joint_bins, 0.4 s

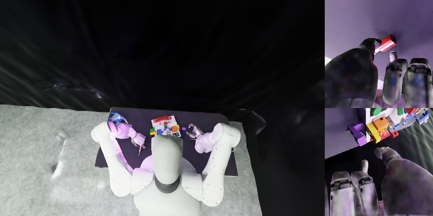R joints 128 -16 -88 114 27 -60 40, 461 -169 151, 37 60 -71, -86 51 -2, 26, tips -39 -77 199, -35 -109 197, -18 -75 99, 1 -78 91, 19 -87 80. L joints 117 -33 -78 90 -133 -48 22, 321 226 29, 0 1 -100, -8 -100 -1, 30, tips -44 76 197, -42 115 198, -17 75 101, 3 76 93, 21 82 84. Camera -86 36 1324, 53 2 -85, 8 -100 2

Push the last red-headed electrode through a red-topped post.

128 128 128 128 128 128 128 73 128 128 128 128 128 128 128 128 128 128 128 128 128 128 128 116 130 131 119 124 127 123 83 128 128 128 128 128 128 128 128 128 128 128 128 128 128 128
